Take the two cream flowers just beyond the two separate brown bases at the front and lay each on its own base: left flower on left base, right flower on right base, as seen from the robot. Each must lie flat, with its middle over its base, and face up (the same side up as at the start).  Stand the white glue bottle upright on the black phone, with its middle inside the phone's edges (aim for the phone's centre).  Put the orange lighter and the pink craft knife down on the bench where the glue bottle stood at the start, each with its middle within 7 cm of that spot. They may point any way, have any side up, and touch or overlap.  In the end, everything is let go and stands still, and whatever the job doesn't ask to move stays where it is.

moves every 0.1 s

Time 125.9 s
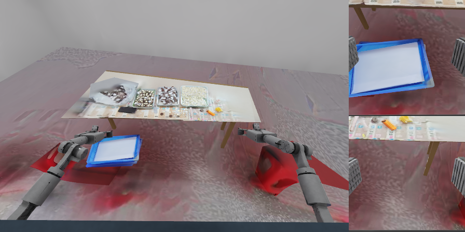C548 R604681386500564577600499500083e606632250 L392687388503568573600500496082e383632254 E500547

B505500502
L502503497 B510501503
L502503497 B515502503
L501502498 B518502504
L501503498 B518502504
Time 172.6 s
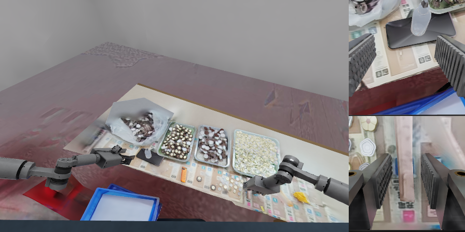C547 R602717314506598517594500467030e655610264 L442685352538577552581500441057e343596293 E500547

R500504500
R500504500e500499505
R500504500e500499505
R500500500
R500500500
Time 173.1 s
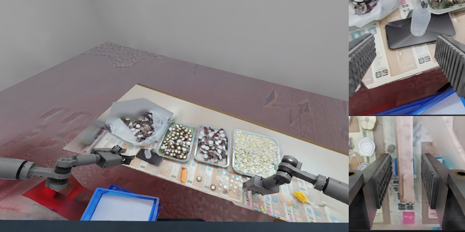C547 R601718314505598517595500468030e655610265 L442685352538577552581500441057e343596293 E500547

R501500500
hold
hold
R500499500500500500481
R500498500500500500481
R500499500500500500487
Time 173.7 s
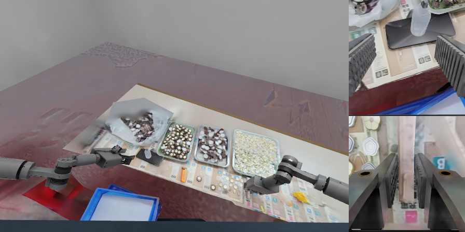C547 R601717315505598517595501468016e655610265 L442685352538577552581500441057e343596293 E500547

R500500500500500500495
R500501500500500500495
R500501500500500500495
R500500500500500500505
hold
R496499495
R493498490
R492491489
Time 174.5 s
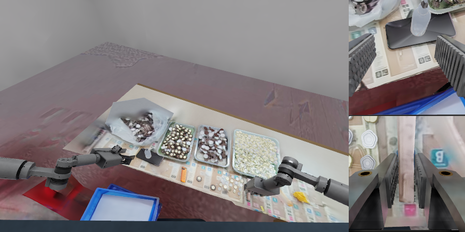C547 R600716312506598517595500467016e655610264 L442685352538577552581500441057e343596293 E500547

R493484489
R489471495
R486462499
R464475509501497501500
R447491516501495500500
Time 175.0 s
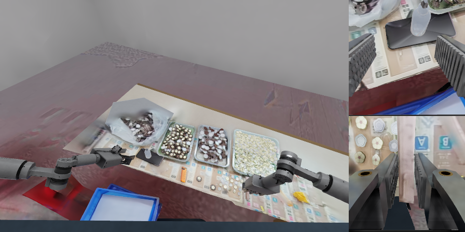C547 R590704311506598516595499469016e651612268 L442685352538577552581500441057e343596293 E500547

R436498518500495501500e449526529
R435499518500495501500e447522529
R437499518500496501500
R437499518500496501500
R438500518500495501500
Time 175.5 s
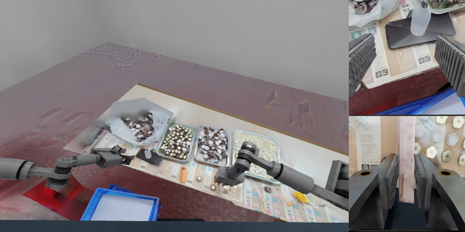C547 R558704320504599517597500477016e623622281 L442685352538577552581500441057e343596293 E500547

R438499517500495501500
R438499517500496500500
R438499516501496500500e440502512
R449505513501496501500e452500507
R460511509
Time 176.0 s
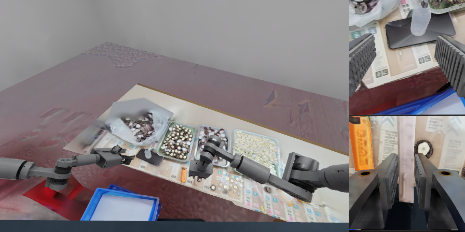C547 R530704328501598518599501484016e598623289 L442685352538577552581500441057e343596293 E500547

R480514505
R493514501
R498508500
R500503500e499498505
Re500498505
